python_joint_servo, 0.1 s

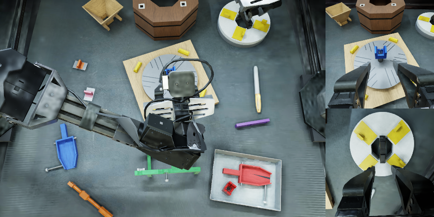R joints -47 -4 34 -4 51 25, 244 -250 85, 15 6 -99, 36 -93 0, 29. L joints -16 48 -30 55 100 -118, 29 -28 99, 88 10 -47, 12 -99 0, 41. Camera -247 -8 722, 33 1 -94, 0 -100 0
right.servo_j([-0.824, -0.062, 0.591, -0.065, 0.882, 0.439])
right.gripper.move(0.029)
left.servo_j([-0.285, 0.846, -0.516, 0.962, 1.752, -2.064])
left.gripper.move(0.041)

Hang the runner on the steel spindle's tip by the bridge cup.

right.servo_j([-0.831, -0.061, 0.583, -0.068, 0.884, 0.442])
right.gripper.move(0.030)
left.gripper.move(0.042)
